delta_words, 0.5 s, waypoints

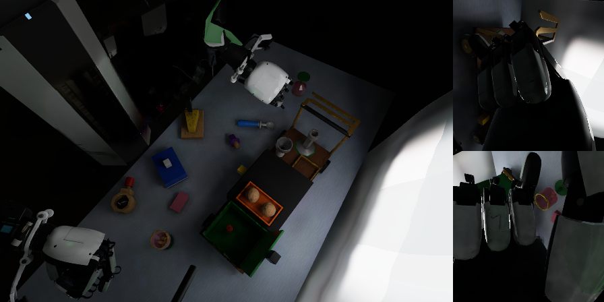R -282 567 -53, 4 94 -35, -99 0 -10, 35, tips 39 97 68, 40 38 74, 23 74 8, 39 72 -5, 53 72 -17. L 131 593 457, 10 99 3, 76 -6 -65, 54, tips 28 -111 74, 30 -32 77, 19 -74 9, 32 -73 -5, 47 -73 -20. Camera 717, 0 91 41, 100 0 0

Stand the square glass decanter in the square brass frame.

R right 0 tipaway 0 open 5t500499500i500501500 L left 18 down 7 away 106 tipaway 6 ccw 1 tipright 1 close 2t500501500
